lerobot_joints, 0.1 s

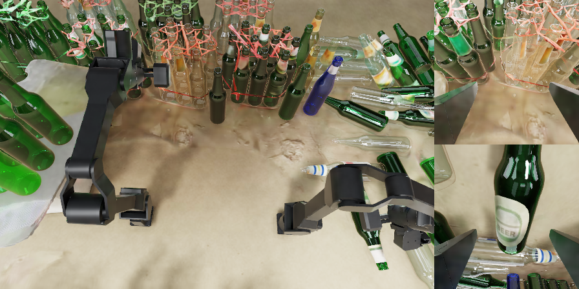R joints -95 90 63 -70 -19 72, 36 -474 98, 33 7 -94, -21 98 0, 86. L joints 0 71 74 -45 0 -1, 354 234 281, 75 1 -67, 2 -100 0, 85. Camera -174 -3 853, 47 1 -88, 5 -100 2
{"right_j1.pos": -95.0, "right_j2.pos": 89.8, "right_j3.pos": 63.3, "right_j4.pos": -69.7, "right_j5.pos": -19.1, "right_j6.pos": 71.8, "right_grip.pos": 100, "left_j1.pos": 0.2, "left_j2.pos": 70.7, "left_j3.pos": 74.1, "left_j4.pos": -45.1, "left_j5.pos": -0.5, "left_j6.pos": -0.8, "left_grip.pos": 99}

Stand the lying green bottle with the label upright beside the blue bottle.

{"right_j1.pos": -96.2, "right_j2.pos": 89.5, "right_j3.pos": 62.8, "right_j4.pos": -69.6, "right_j5.pos": -18.8, "right_j6.pos": 73.3, "right_grip.pos": 100, "left_j1.pos": 0.2, "left_j2.pos": 70.7, "left_j3.pos": 74.1, "left_j4.pos": -45.1, "left_j5.pos": -0.5, "left_j6.pos": -0.8, "left_grip.pos": 99}
